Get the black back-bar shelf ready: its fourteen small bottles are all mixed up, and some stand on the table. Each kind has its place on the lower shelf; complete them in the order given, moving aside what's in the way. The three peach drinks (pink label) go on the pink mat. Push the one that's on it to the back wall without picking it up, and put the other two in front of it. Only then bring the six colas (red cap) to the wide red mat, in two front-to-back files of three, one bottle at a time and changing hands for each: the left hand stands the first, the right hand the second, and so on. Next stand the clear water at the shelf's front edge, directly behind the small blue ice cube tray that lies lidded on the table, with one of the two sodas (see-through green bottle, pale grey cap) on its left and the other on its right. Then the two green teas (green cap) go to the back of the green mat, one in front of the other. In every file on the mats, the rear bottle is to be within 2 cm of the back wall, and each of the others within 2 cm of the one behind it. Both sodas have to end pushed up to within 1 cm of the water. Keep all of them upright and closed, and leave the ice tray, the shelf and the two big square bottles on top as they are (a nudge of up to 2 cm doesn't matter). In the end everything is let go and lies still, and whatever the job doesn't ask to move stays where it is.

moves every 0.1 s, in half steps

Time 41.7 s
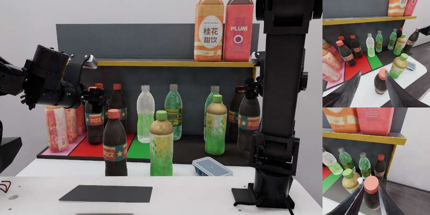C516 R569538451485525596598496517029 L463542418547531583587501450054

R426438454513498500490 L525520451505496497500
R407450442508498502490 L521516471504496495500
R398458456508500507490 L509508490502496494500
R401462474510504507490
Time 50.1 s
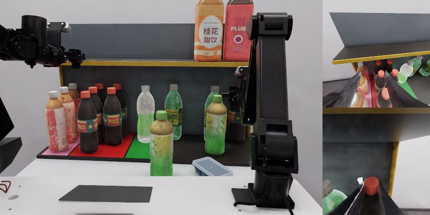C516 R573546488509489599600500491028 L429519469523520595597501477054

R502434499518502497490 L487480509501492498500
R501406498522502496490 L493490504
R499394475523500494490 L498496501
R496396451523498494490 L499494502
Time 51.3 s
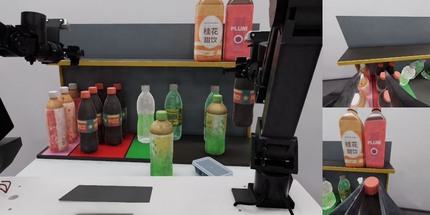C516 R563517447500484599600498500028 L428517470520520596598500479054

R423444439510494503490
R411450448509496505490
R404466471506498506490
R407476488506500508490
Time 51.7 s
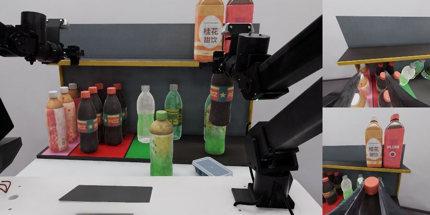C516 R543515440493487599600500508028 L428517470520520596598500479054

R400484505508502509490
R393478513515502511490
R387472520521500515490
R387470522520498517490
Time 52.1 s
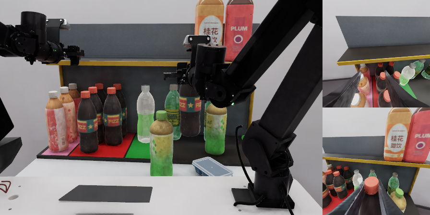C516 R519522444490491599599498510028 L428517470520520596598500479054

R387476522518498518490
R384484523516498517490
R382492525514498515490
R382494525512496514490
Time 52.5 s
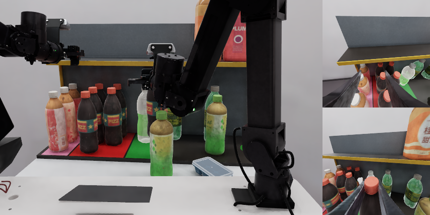C516 R495528449488489599599500513028 L428517470520520596598500479054

R382494525510496514490
R379498526510496514490
R381502526509496513490
R385504528509496511490
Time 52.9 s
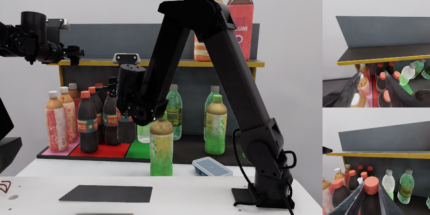C516 R471534455486488598599502515028 L428517470520520596598500479054

R405502530507498511490
R425502527508498509490
R452496521508500509490
R468490515508498509490
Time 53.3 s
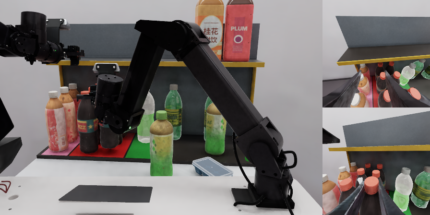C516 R458541460485487598599501515028 L428517470520520596598500479054

R483490507507498511490
R491494501507498511490
R496498499505498506490
R498496499501498502490
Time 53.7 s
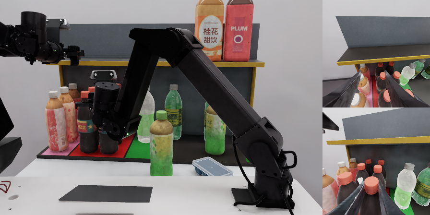C516 R457546461485489598599499515028 L428517470520520596598500479054

R500494500501498502527
R500498500500500500527
R498498499500500500520
hold
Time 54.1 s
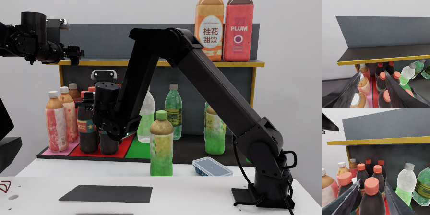C516 R457545461485489598599500515054 L428517470520520596598500479054

hold
hold
hold
R507498485497498497500
R514496469494498498500
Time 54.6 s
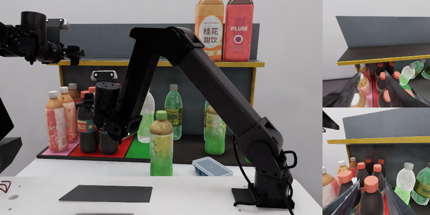C516 R458546459485490598599498515054 L428517470520520596598500479054

R531488453492500500500
R546486445489500501500
R584482452484504499500
R612482463480506498500
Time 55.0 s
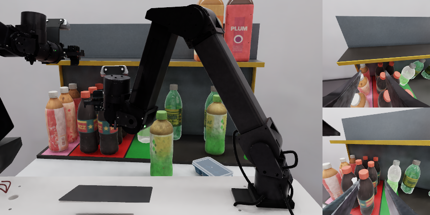C516 R469542449484499599599498516054 L428517470520520596598500479054

R633482482479510500500
R641490497478512497500
R639498505480512498500
R630506504482510499500
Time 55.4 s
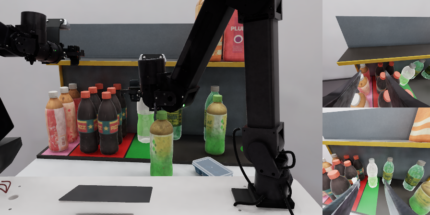C516 R497538449494511599600499506054 L428517470520520596598500479054

R633512503482508497500
R641514503484510497500
R643518504484510499500
R641522505484510499500
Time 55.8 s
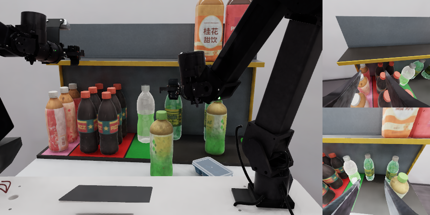C516 R526539450503520598600499497054 L428517470520520596598500479054

R619522507485508500500
R602524508488506498500
R572522510490502497500
R549518511492500498500
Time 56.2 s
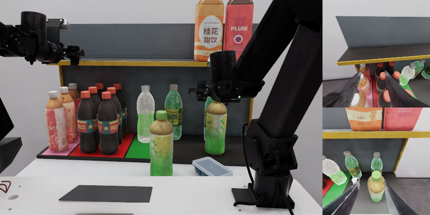C516 R545542451509526596600500491054 L428517470520520596598500479054

R521512506
R505506504
hold
hold
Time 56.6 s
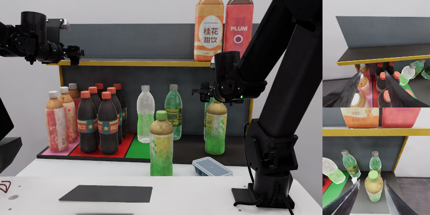C516 R546543452508528596600499492054 L428517470520520596598500479054

hold
hold
hold
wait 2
R502512520 L518504503
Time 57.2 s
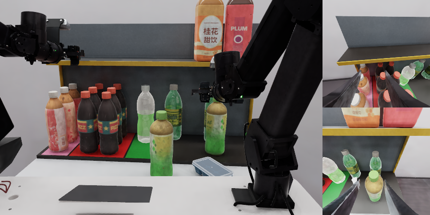C516 R546544453508528596600499492054 L429517470521520596598500479054

R503526539 L534510504
R501522544504500501490 L570524511502496499500
R502512542506498502490 L598532515502494499500
R502500528506500502462 L622538518505494497500
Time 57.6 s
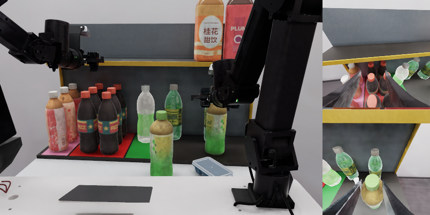C516 R547550460508529595600499492039 L445523472521520596598501478054

R500494513504500499467 L632538521507492498500
R499494502504500499480 L636544521507492496500
R500494500504500501484 L633546522507492496500
R499478504510500501484 L613546522507492496500
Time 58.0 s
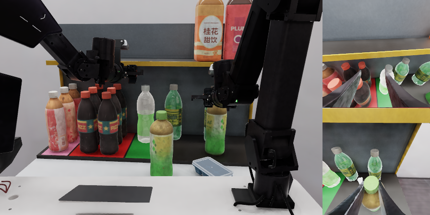C516 R547550461508529595600499492028 L473532476519516597598501480054

R500462508516500503484 L594546520505494497500
R498436512520502504490 L563538519505494497500
R500410515524502505490 L545534516
R521408521524502503490 L518518510
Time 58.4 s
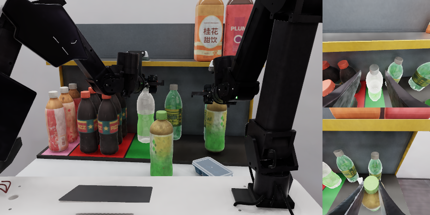C516 R547545461507527596600499493028 L485540479518513598598500482054

R543420524522502503490 L503508503
R577442530515502498490
R596450534514500494490 L498502501
R595456537517498493490 L498504501
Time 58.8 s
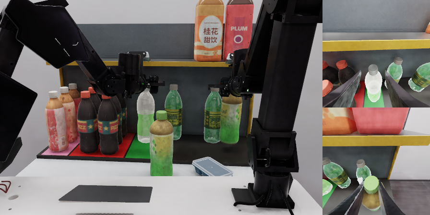C516 R563542465510527596599499490028 L486539479517513598598500482054

R585462536517496493490 L498506499
R560466531518494495490 L498506499
R540466527520494496490
R516470522523494494490
